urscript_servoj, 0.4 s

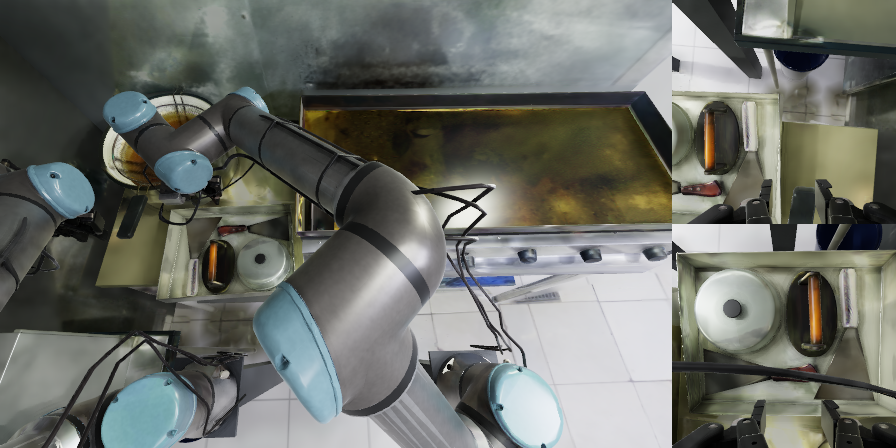R joints 135 -45 60 -105 -90 42, 460 336 256, 0 0 -100, -5 100 0, 49. L joints 107 -98 122 -114 -90 12, 340 549 320, -1 0 -100, -9 100 0, 38. Camera 89 2 922, 40 -1 -91, -2 -100 0
servoj([2.3547, -0.7790, 1.0517, -1.8406, -1.5765, 0.7332]) # right
rq_move(113) # right
servoj([1.8716, -1.7074, 2.1370, -1.9944, -1.5725, 0.2070]) # left
rq_move(144) # left

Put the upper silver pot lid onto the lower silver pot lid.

halt
